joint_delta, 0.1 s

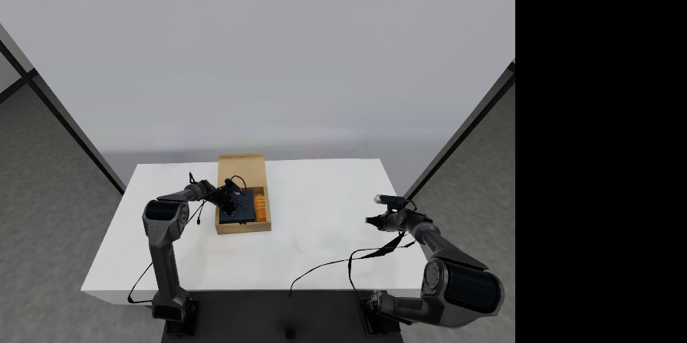R joints -22 82 -37 8 26 -16, 282 -389 172, 42 -8 -90, 17 99 -1, 7. L joints -7 120 -71 -38 34 82, 415 184 92, 23 -37 -90, 86 52 0, 20. Camera -123 48 966, 64 2 -76, 0 -100 -3

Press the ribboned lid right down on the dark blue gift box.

R500500500500500500499 L516468489523544471501
